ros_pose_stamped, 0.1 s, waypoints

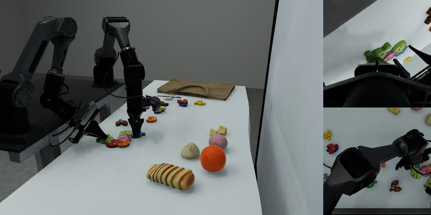R 185 -121 23, 76 22 -62, 21 80 55, 0. L 280 -41 26, 0 -1 -100, -41 91 -1, 56. Camera 627 -930 459, -25 91 -34, 96 27 0
right_pose: {position: {x: 0.1850, y: -0.1209, z: 0.0231}, orientation: {x: 0.219, y: 0.872, z: 0.222, w: 0.377}}
right_gripper: {position: 0.0000}
left_pose: {position: {x: 0.2796, y: -0.0414, z: 0.0257}, orientation: {x: -0.212, y: 0.977, z: -0.004, w: 0.000}}
left_gripper: {position: 0.0558}

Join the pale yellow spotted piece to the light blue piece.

right_pose: {position: {x: 0.1830, y: -0.1211, z: 0.0194}, orientation: {x: 0.229, y: 0.875, z: 0.215, w: 0.368}}
left_pose: {position: {x: 0.2836, y: 0.0368, z: 0.0530}, orientation: {x: -0.102, y: 0.995, z: 0.002, w: 0.004}}
left_gripper: {position: 0.0737}
